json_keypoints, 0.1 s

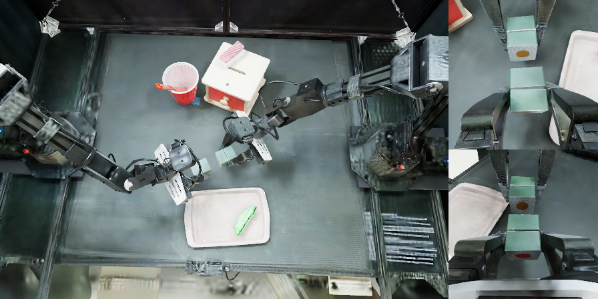R -35 -18 68, -39 70 -60, 88 48 0, 37. L -73 48 71, 36 -70 -62, -89 -46 0, 37. Camera -311 -21 878, 34 1 -94, 4 -100 0
{"right": {"points": [11.0, -102.1, 139.9, -60.4, -31.5, 68.2, -10.3, -4.0, 68.3]}, "left": {"points": [-115.7, 131.8, 144.6, -97.8, 34.7, 70.7, -47.4, 60.6, 70.5]}}

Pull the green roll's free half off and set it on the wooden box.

{"right": {"points": [10.6, -103.5, 144.6, -52.2, -27.4, 73.6, -18.4, -9.0, 73.9]}, "left": {"points": [-117.9, 131.1, 147.1, -92.1, 37.7, 73.8, -58.2, 55.0, 73.6]}}
